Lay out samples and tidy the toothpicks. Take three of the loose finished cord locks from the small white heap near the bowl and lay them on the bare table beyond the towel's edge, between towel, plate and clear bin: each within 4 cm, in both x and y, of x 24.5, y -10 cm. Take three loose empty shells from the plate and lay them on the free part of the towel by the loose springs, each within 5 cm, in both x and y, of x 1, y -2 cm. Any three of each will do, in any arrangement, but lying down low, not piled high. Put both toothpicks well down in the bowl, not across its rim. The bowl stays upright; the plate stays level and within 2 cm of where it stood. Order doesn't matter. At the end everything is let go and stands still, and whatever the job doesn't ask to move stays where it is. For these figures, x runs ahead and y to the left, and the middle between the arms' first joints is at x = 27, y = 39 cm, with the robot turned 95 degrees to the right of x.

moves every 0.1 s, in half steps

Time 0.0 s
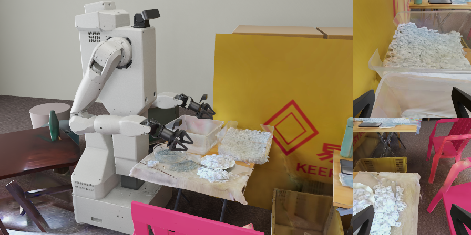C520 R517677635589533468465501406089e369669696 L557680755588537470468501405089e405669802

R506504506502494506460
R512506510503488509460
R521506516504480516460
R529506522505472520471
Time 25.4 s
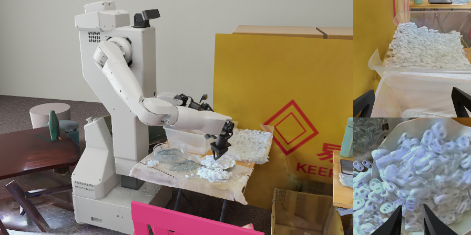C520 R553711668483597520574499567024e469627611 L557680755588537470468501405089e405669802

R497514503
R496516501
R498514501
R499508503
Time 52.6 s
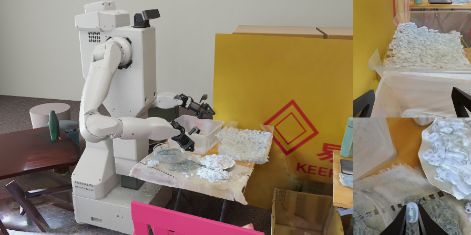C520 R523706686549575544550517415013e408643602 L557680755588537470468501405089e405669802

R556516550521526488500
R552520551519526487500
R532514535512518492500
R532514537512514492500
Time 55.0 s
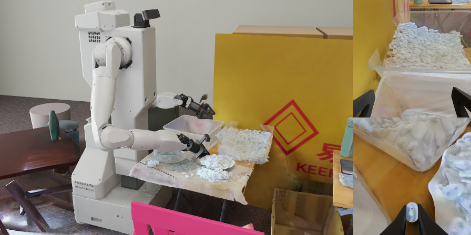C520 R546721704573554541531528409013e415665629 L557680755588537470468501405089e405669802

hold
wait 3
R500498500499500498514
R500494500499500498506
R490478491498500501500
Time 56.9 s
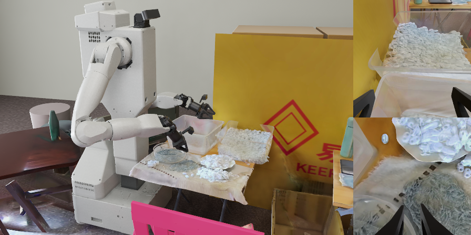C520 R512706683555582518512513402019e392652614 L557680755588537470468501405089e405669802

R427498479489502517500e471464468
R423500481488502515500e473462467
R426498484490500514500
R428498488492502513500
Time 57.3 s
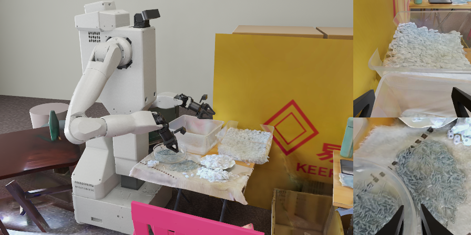C520 R498706679547588511509507401019e387646609 L557680755588537470468501405089e405669802

R420504495492502513500
R422504496491500512500
R421504494493500511500
R421502492493500511500
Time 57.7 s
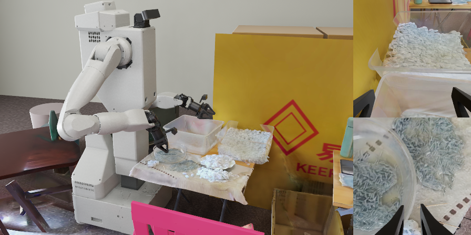C520 R484706678541591505508502400019e380641607 L557680755588537470468501405089e405669802

R421502494493500511500
R424504495496500508500
R422506496
R421508492498500505500
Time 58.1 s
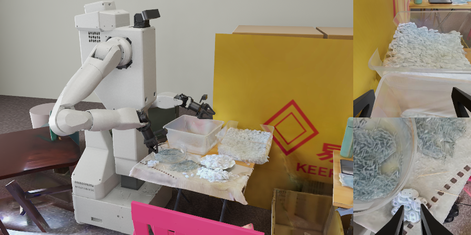C520 R470707677537593503507501400019e373633604 L557680755588537470468501405089e405669802

R440524492
R464534496
R478536497
R486524497
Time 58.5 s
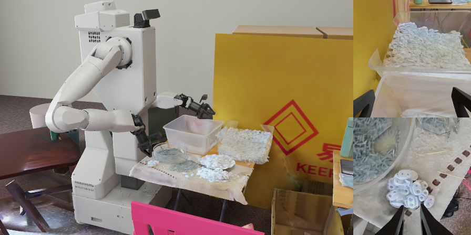C520 R463712677536593502507500400019e370630603 L557680755588537470468501405089e405669802

R491522499e484508514
R498520501e483512519
R494522502
R496516501
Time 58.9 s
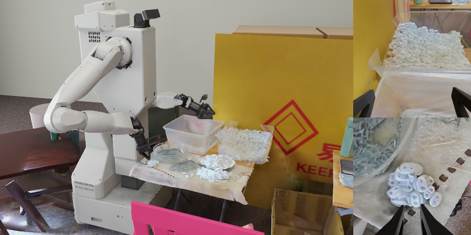C520 R461717678535594503507501400019e367631605 L557680755588537470468501405089e405669802

R499514498
R502508499
R502508499
R502512499e488510515
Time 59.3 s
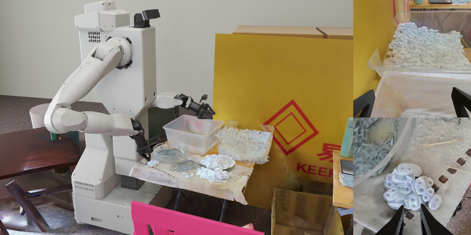C520 R462719677535594503507500400019e367632606 L557680755588537470468501405089e405669802

R503510497e486510515
R496506501
R494502502
hold
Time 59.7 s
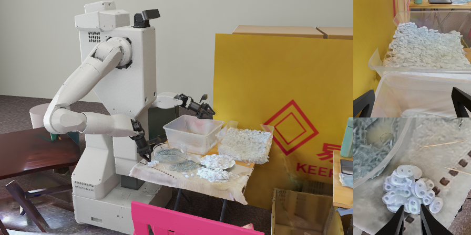C520 R462720677536593503507501400019e366633608 L557680755588537470468501405089e405669802

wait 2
R501500497500498500507
R503502497500498500507
R502506495
R502510495
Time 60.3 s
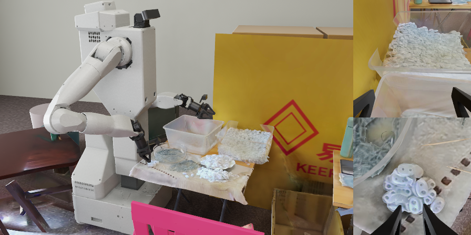C520 R462721677535594504508501400024e366633608 L557680755588537470468501405089e405669802

R501514496
R501514497e490512514
R504514499e491512516
R499510504
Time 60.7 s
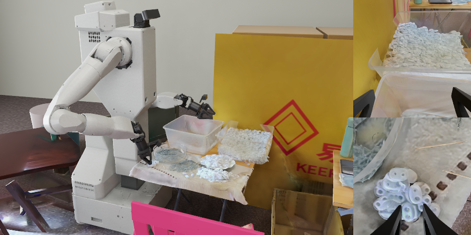C520 R463723676536593503508500400024e365635609 L557680755588537470468501405089e405669802

R497504503
hold
hold
R499500504500500500495
R498500507500500500495
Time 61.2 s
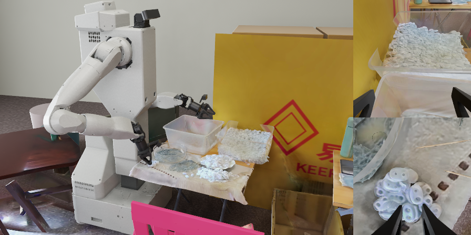C520 R463723676536593503508500400021e365635609 L557680755588537470468501405089e405669802

R498500507500500500492
R499500504500500500492
R500496500498500501492
R500492500498500501494
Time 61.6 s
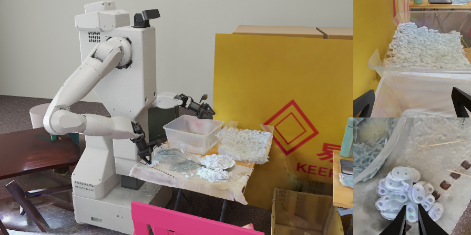C520 R463723676536593502508499400013e365635610 L557680755588537470468501405089e405669802

R501480502500502500495
R501470502502502499495
R497462503503500501506
R501458496e489488498
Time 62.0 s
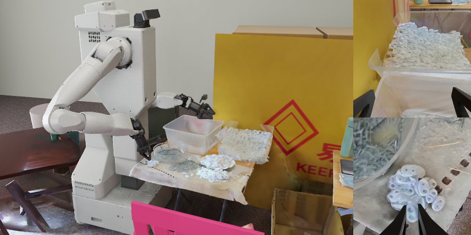C520 R462717678535594503508501400013e364634609 L557680755588537470468501405089e405669802

R502474495e488494502
R494492502
R493502505
R497502503
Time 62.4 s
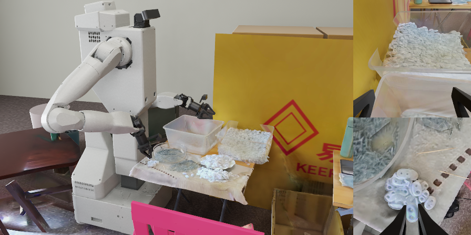C520 R463714676536593503507500400013e363633609 L557680755588537470468501405089e405669802

hold
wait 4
R511482500499500498500
R524464502501500497500
R548458504504498494500
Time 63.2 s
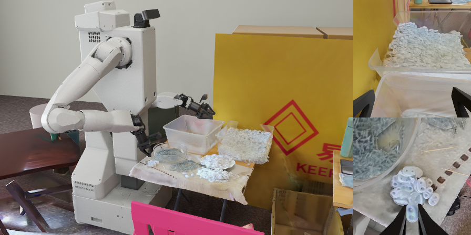C520 R463711678534594504508502400013e364634610 L557680755588537470468501405089e405669802

R571460502505500490500
R578464498504500488500
R575478503505500490500
R575490503505500490500
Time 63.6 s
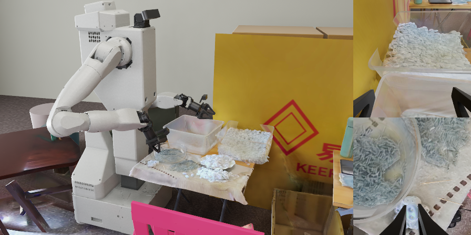C520 R477706679540591507509504400013e369639611 L557680755588537470468501405089e405669802

R579494501505500490500
R581494501505498490500
R583494500505500490500e555528499
R580496499502500489500e556524497
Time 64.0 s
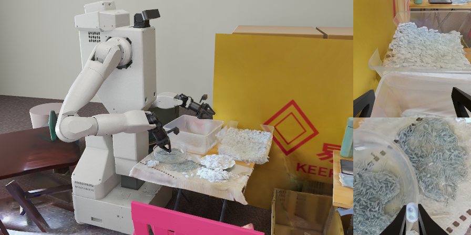C520 R492706679546588510510507401013e378646614 L557680755588537470468501405089e405669802

R584494502504500488500
R585496506507500489500
R578498510507498489500
R575500520509498488500e558518501
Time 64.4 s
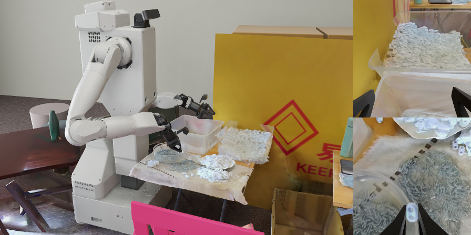C520 R506706682551585515511511401013e387652615 L557680755588537470468501405089e405669802

R575502524509500488500e562518501
R576500524509500490500
R573502533511498490500
R567504544513498489500
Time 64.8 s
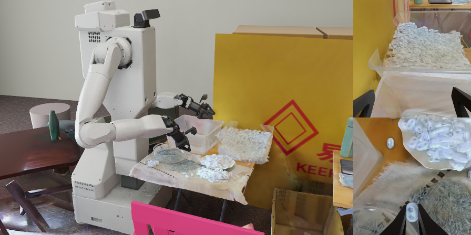C520 R519708688556580522513517402013e398656618 L557680755588537470468501405089e405669802

R560508542514498491500
R557514547514498491500e549520519
R559518545511498490500e552518520
R562514537509498490500
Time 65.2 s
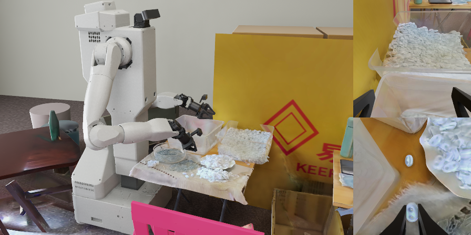C520 R528713698558575531517526405013e406660622 L557680755588537470468501405089e405669802

R552518528507498491500
R543520521506498494500
R534522511504498494500
R524518508
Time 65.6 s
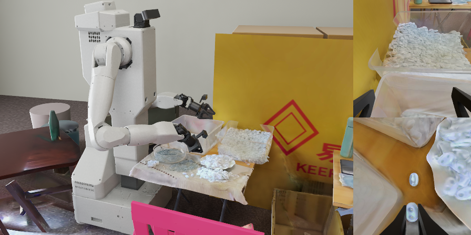C520 R536717702561572534519529406013e411663626 L557680755588537470468501405089e405669802

R520514503
R518512504501498496500
R518510502
R515510499
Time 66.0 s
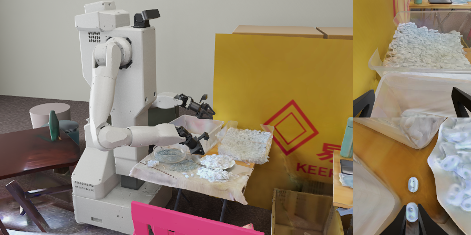C520 R539720703561571535520529406013e414664627 L557680755588537470468501405089e405669802

R513508500501500497500
R511502500
R509504501
R511508500
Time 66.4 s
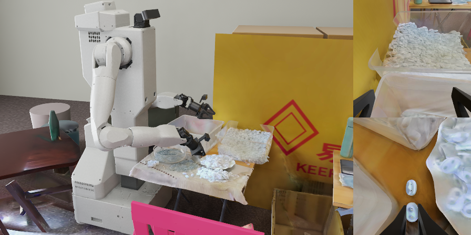C520 R540722703562570536520530407013e415664628 L557680755588537470468501405089e405669802

R511506500
R509498501
R506494500
R504496499
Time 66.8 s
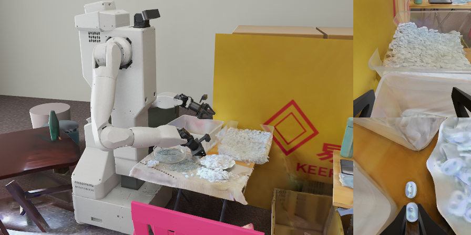C520 R541722703562570536520530407013e415665629 L557680755588537470468501405089e405669802

R504496499
R504498499
R504498499
hold
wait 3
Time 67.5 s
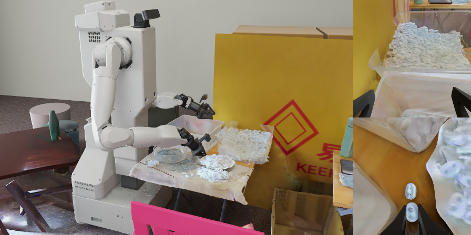C520 R541722703562570536520529407013e415665629 L557680755588537470468501405089e405669802

R500498500502500499514
R500496500502500499506
R487480492498502501500
R473464489497502503500
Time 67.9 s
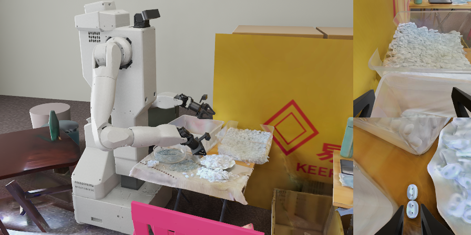C520 R540719703563570535521529406019e414664627 L557680755588537470468501405089e405669802

R444450475494502506500
R424448455490506512500
R424464447487506511500
R433480450486504509500
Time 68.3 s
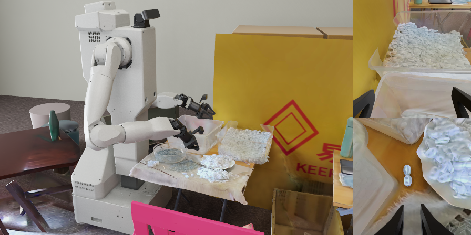C520 R529709695560575527515523404019e405659621 L557680755588537470468501405089e405669802

R438488450487504511500
R437488455489500510500
R436488453487498511500
R434494453485498512500
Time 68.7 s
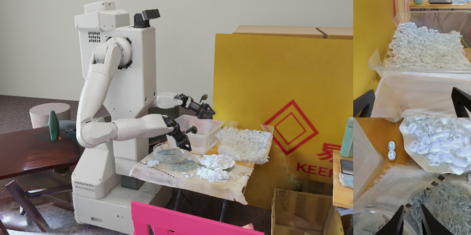C520 R517706686555581520514515402019e398653614 L557680755588537470468501405089e405669802

R431496461487494511500e473448448
R423498470490488512500e478442444
R425496467488486513500
R427498473488484513500
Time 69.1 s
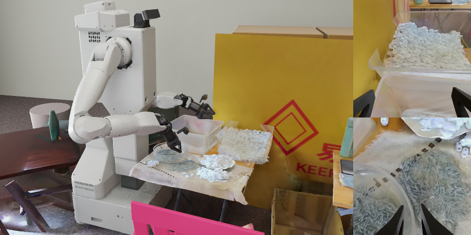C520 R503706680547587517520508402019e393643605 L557680755588537470468501405089e405669802

R424500485488482513500
R429500487490482512500e491446458
R423504492492482513500e493442458
R426500484489482510500
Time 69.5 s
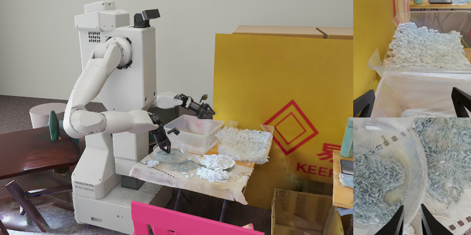C520 R487707679536592517533505406019e390634598 L557680755588537470468501405089e405669802

R437494478487484507500
R429500487492488507500
R419506493496490508500e477444472
R420506490496492506500e477442472
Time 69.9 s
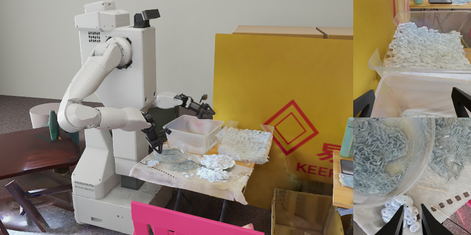C520 R473707677531594515540501409019e386625593 L557680755588537470468501405089e405669802

R452502490
R485512486
R488530496
R478538497
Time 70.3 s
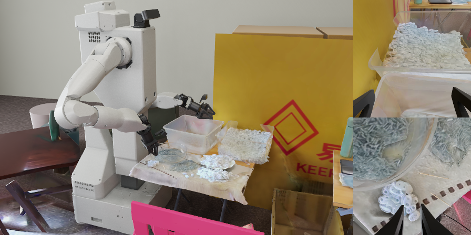C520 R470710674533594513541498409019e384621591 L557680755588537470468501405089e405669802

R475528502
R487522505
R499520503
R501520502e512504498
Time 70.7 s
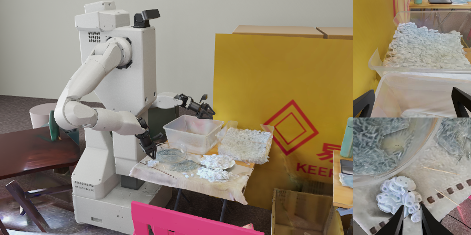C520 R467715675532594514541499409019e384622592 L557680755588537470468501405089e405669802

R497518503e512502498
R504514499
R513506495
R506508498
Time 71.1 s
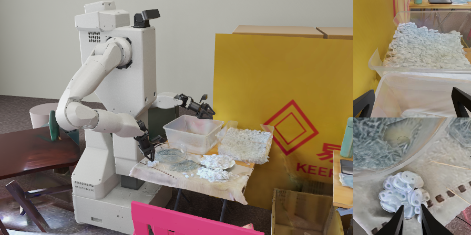C520 R465718676530594514541500409019e385623592 L557680755588537470468501405089e405669802

R502510499
R502510499
R501504502
hold
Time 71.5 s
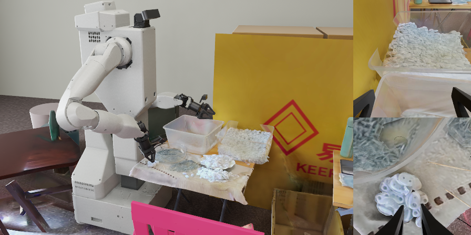C520 R466719675531594514541500409019e385623592 L557680755588537470468501405089e405669802

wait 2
R506502500502500499506
R510502499502500499506
R509506497
R506510498
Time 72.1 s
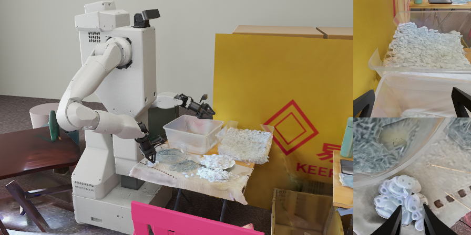C520 R467720675531594515541501409024e385624593 L557680755588537470468501405089e405669802

R502514499
R502514499
R501514502
R501508502
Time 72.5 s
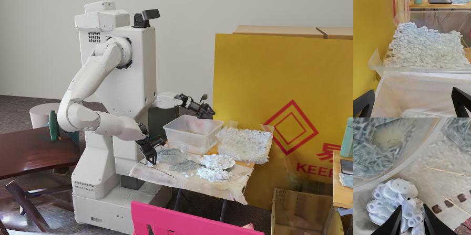C520 R468722675532594514541500409024e386625593 L557680755588537470468501405089e405669802

R501504502
hold
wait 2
R499502503500500500495
R497504503500500500495
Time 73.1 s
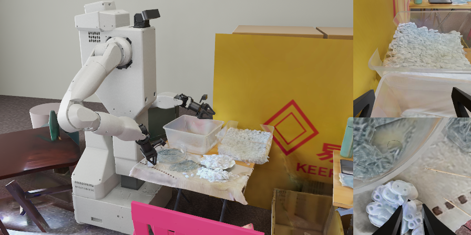C520 R468723675532594515541500409021e386625593 L557680755588537470468501405089e405669802

R497502503500500500492
R498502501500500500492
R500496500500500500493
R498492501498500501494
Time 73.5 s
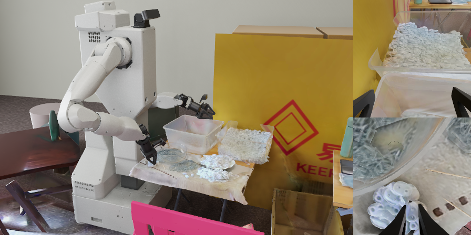C520 R469723675532594514541500409014e386625593 L557680755588537470468501405089e405669802

R497482499498500501495
R497472499500500500495
R497464497501500502506
R495460493
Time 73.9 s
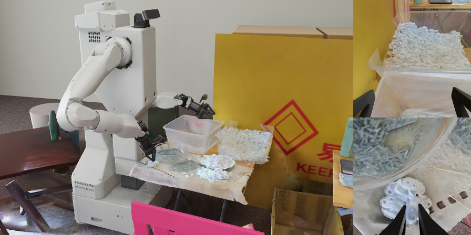C520 R467718677531594516542501409014e385624593 L557680755588537470468501405089e405669802

R500472494
R501488496
R500500494
R499500496
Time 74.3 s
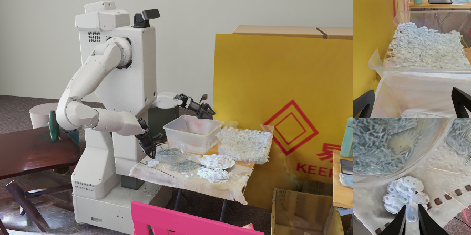C520 R467715677531594516542501409014e385622592 L557680755588537470468501405089e405669802

hold
R501500496
hold
hold
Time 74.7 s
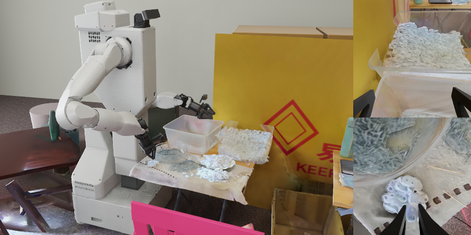C520 R467715676531594515542501409014e385622592 L557680755588537470468501405089e405669802

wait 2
R511480502501502497500
R525462504501504497500
R549458506504506492500
R565464509505508490500
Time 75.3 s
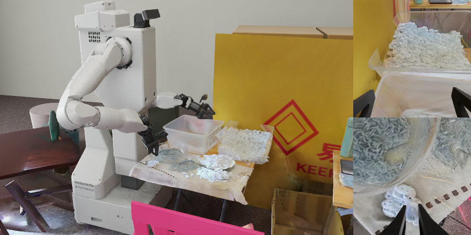C520 R473709676534593515538501408014e387622591 L557680755588537470468501405089e405669802

R570470511505510490500
R576480515507510489500
R578492515507510489500
R579498512507510489500
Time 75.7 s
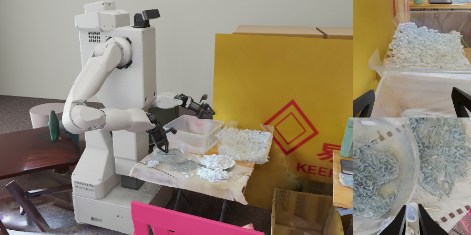C520 R488706677541590515532502405014e392628594 L557680755588537470468501405089e405669802

R548498510504506494500e530520506
R549498512504506492500e531522508
R565498509503510490500
R576502515505512490500
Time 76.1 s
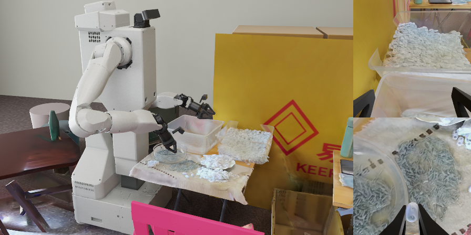C520 R499706678546588514526502403014e398634596 L557680755588537470468501405089e405669802

R548500521506506494500
R548500521506508492500
R561504521505512490500
R574508529505514490500
